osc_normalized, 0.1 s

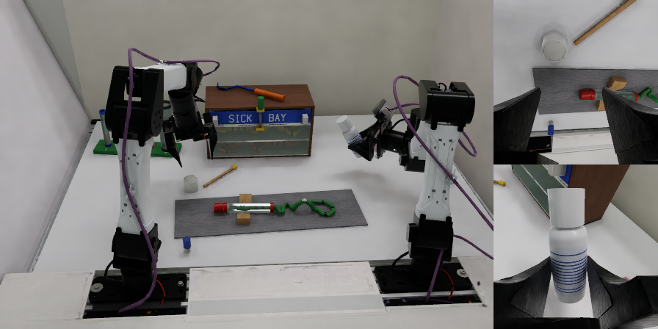R 437 -251 99, 61 79 -4, 78 -58 24, 42. L 354 194 113, 24 -10 -97, 16 -98 14, 78. Camera -765 120 822, 83 -5 -55, -5 -100 0

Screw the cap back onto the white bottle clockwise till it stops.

[0.000, 0.000, 0.000, 0.000, 0.000, 0.000, 1.00, 0.019, 0.015, -0.015, 0.006, 0.072, 0.154, -0.64]
